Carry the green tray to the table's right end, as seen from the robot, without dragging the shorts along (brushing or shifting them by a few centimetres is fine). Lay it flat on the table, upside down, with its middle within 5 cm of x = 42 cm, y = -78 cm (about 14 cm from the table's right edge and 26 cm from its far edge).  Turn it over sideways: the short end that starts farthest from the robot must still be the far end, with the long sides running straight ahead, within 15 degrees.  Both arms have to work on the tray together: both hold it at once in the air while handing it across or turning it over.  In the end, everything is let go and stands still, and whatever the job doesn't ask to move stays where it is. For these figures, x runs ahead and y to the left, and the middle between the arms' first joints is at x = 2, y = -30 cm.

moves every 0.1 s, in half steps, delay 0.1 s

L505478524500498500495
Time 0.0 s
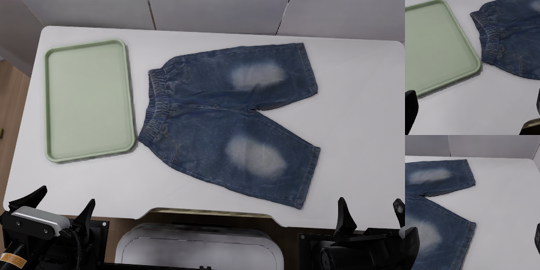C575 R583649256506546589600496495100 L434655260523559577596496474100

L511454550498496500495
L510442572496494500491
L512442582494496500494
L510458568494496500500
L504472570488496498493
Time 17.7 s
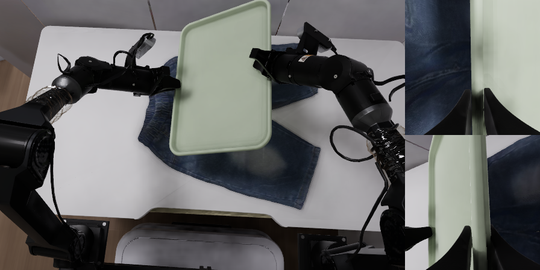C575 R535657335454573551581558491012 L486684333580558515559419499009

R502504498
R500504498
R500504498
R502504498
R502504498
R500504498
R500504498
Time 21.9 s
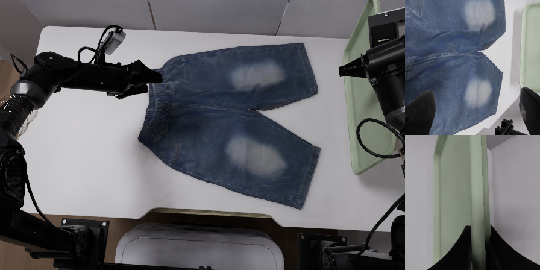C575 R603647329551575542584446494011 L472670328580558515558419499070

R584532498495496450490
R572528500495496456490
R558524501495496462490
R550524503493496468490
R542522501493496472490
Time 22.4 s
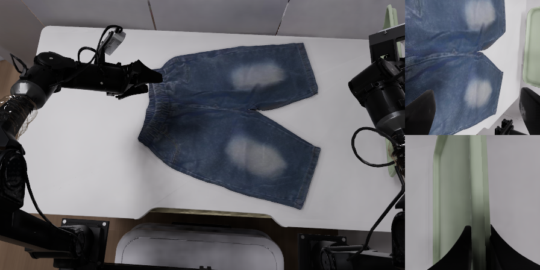C575 R616653328568560543569428493011 L472670328580558515558419499070

R536520501493496476490
R532516499491496478490
R530514501491496478490
R530514499491496478490
R530514499491496478490
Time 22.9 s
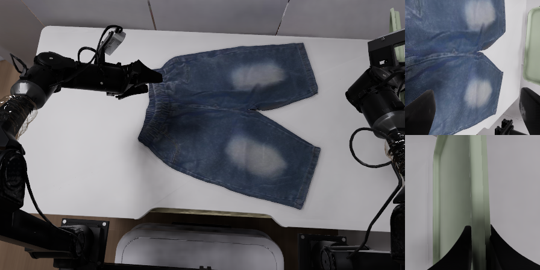C575 R620656328572555543563423493010 L472670328580558515558419499070

R528512499490496480490
R522508499490496482490
R518506498490496484490
R514504498490496486490
R514502496490496486490
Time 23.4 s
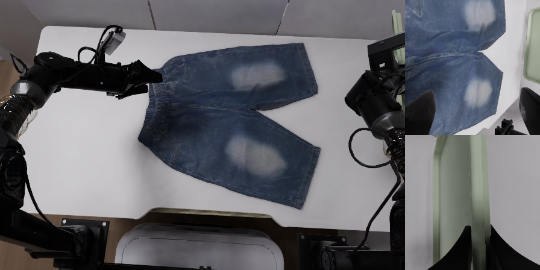C575 R622658328574552544560420494010 L472670328580558515558419499070

R514502496490498486490
R514502496490498486490
R512502496492498490490
R510500494494500492490
R508498494496502496490
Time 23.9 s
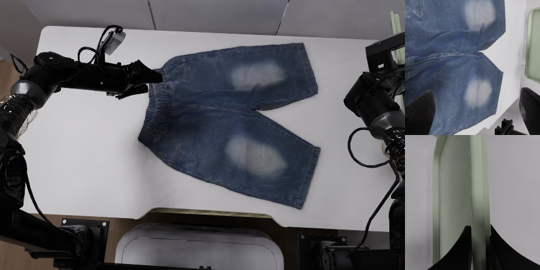C575 R623658328575550544557418497010 L472670328580558515558419499070

R506498496
R504500498
hold
hold
hold
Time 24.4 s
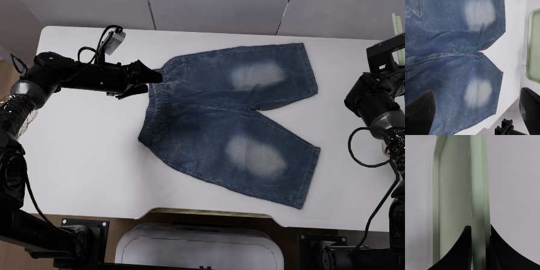C575 R624659328576550543556417498010 L472670328580558515558419499070

hold
R498514500500500500506
R496532500
R490548500
R484556500
R464562503500500498500
R446564505500502498500
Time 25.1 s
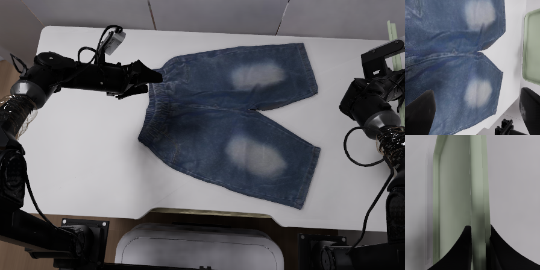C575 R623665327577549541555416498011 L472670328580558515558419499070

R452548503
R448560501498502500500
R440576501494502502500
R438582501492500504500
R440596499492502508500
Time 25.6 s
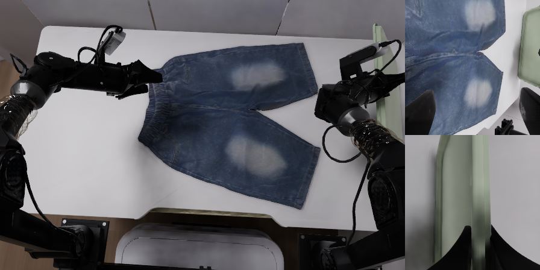C575 R616671328581543539549413495011 L472670328580558515559419499070

R444608495492502510500
R452606493492504512506
R456616489490504518500
R464618487489506522500
R472604485489506522506
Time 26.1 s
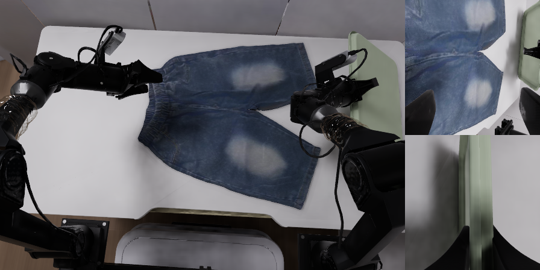C575 R607683330582542539547412495014 L472670328580558515559419499070

R478604483489506524500
R482606480489506528500
R483608478489506530506
R483598478489506530500
R485602476489506532500
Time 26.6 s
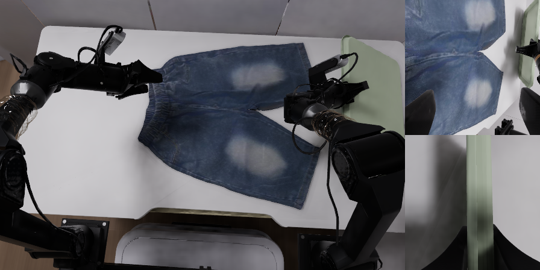C575 R606689331582542537548412495016 L472670328580558515559419499070

R485604476489506532506
R485608474489506534500
R485608474489506534500
R485608472489506536506
R485610472489506536500
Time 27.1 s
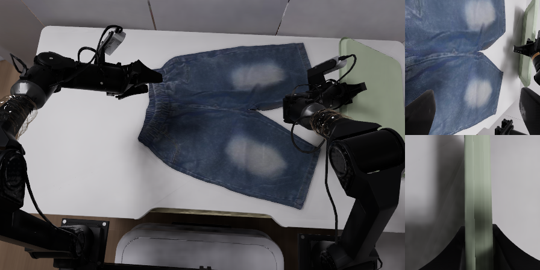C575 R606691332582543537549413494019 L472670328580558515559419499070

R485610472489506536500
R483604472489506536506
R483600472489506534500
R481596470489506534500
R481594470489506532506
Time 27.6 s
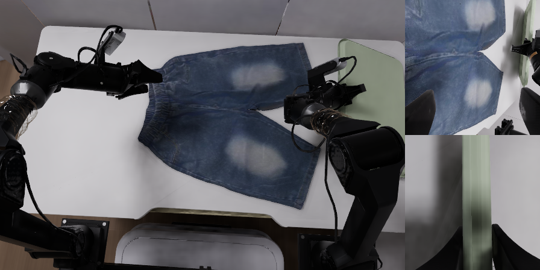C575 R606694332581545537550414494021 L472670328580558515559419499070

R481592470489506532500
R481592470489506532500
R483580472489504530506
R483568478491504528500
R483564478491504526506
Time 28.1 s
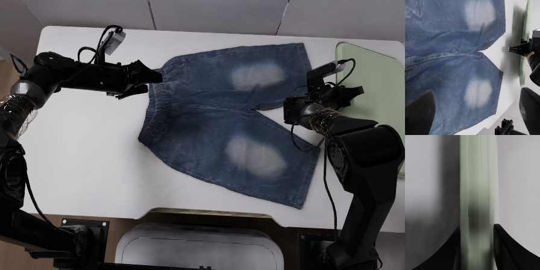C575 R606697332580548536553415495025 L472670328580558515559419499070

R482560480493504524500
R482558480493504524500
R484554482493504522506
R484552482493502522500
R484552484493502522500
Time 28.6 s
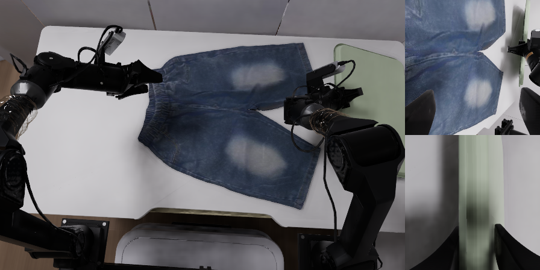C575 R605699331579550535555416496027 L472670328580558515559419499070

R486542488496502518506
R486538490498502518500
R486536490498502518500
R486530492498502516506
R486528494500502514500
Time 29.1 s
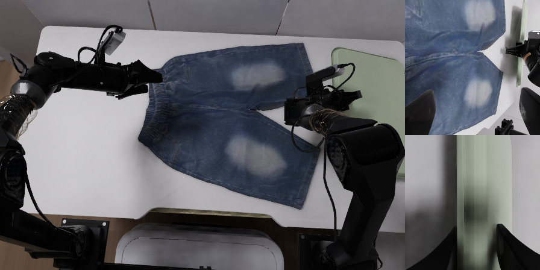C575 R605702330578553533557418497030 L472670328580558515559419499070

R488524496500500512500
R488518498502500510506
R488516500502500510500
R490510502502500508500
R492504502502500504506
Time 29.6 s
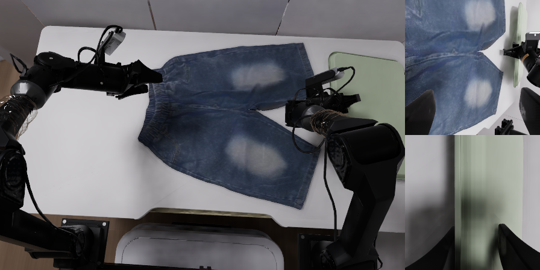C575 R605705328576557532560420499033 L472670328580558515559419499070

R494502504
R494500504
R496494506504500500506
R496494506
R498494504
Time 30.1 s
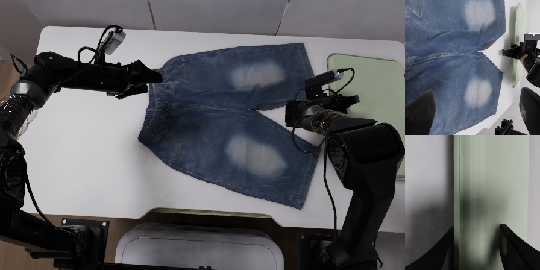C575 R604707327575559531562422499035 L472670328580558515559419499070

R498490506
R500492506
R500492504
R500492504
R504494504502502502514
R508496502502504506512
R514490500496500502513
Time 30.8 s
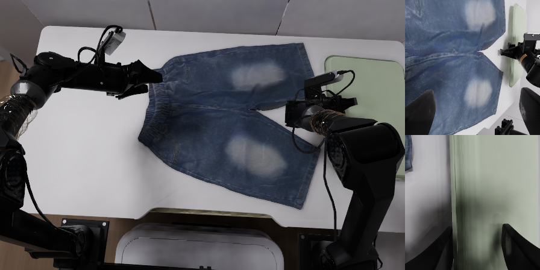C575 R602710327571564531568427494043 L472670328580558515559419499070

R528476501490496492507
R516478500488492492507
R504480500486490492500
R490476500486488490500
R484472500486488490500
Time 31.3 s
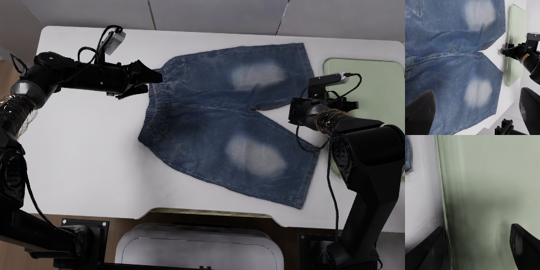C575 R602710326567569528574433487055 L472670328580558515559419499070

R480460498486486488505
R478446495486484486500
R474420491488484482507
R474396485488484480505
R472378479489486476508
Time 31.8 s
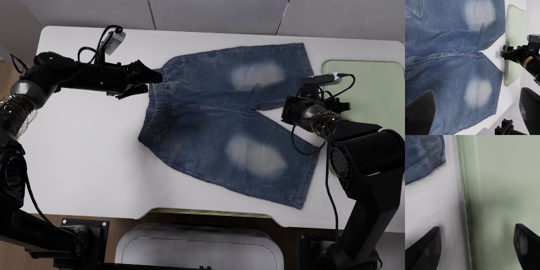C575 R593707325562573528578438488063 L472670328580558515559419499070

R475370471489490474506
R493398476487492474500
R512426486487492474500
R524448495489490476500
R530454497489490476500
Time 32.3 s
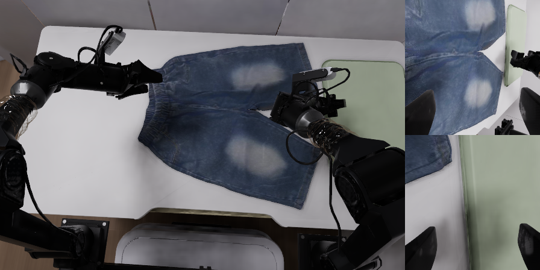C575 R584695322562573529578438490069 L472670328580558515559419499070

R530454499489490476500
R528456499489490476500
R526460499491492476500
R522470499492494482500
R516480498492496486500
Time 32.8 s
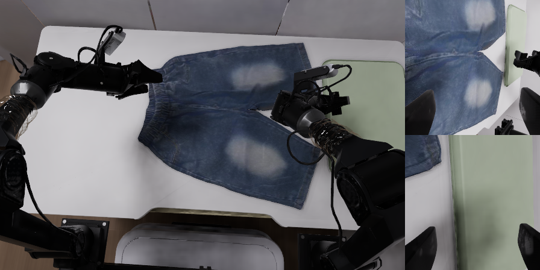C575 R586691321566570529574433493069 L472670328580558515559419499070

R508490498494498492500
R504496498
hold
hold
hold
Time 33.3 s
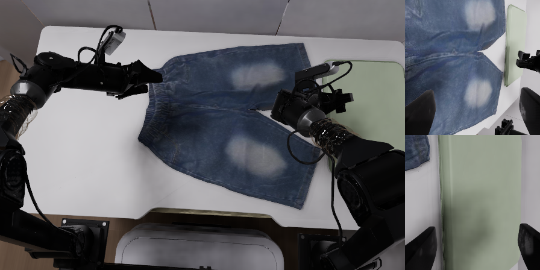C575 R588689321569567528571429497069 L472670328580558515559419499070

hold
hold
hold
hold
hold
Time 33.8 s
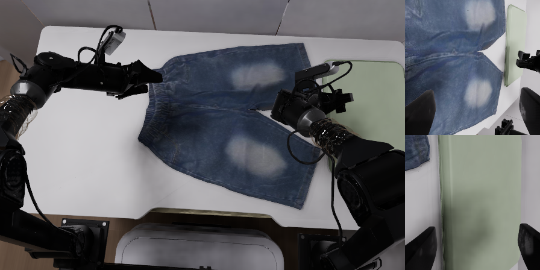C575 R588689321569567528571429497069 L472670328580558515559419499070

hold
hold
hold
hold
hold
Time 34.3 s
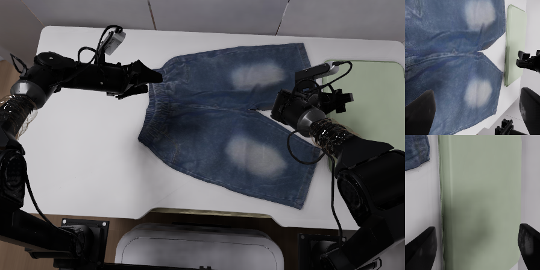C575 R588689321569567528571429497069 L472670328580558515559419499070

done
